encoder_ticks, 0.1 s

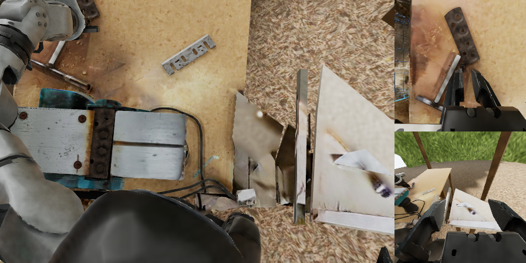R joints 16 -16 -72 -40 24 48 81, 167 -275 231, 88 40 -26, 40 -91 -4, 80. L joints -47 70 -50 40 -106 42 24, 304 360 28, 36 19 -91, 49 -87 1, 16. Camera 108 10 761, 14 7 -99, 45 -89 0
2228,1869,1232,1594,2318,2592,2970,80,1513,2839,1482,2500,837,2531,2320,16

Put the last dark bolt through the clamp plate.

2228,1869,1232,1594,2318,2592,2970,80,1517,2834,1480,2508,847,2526,2308,16
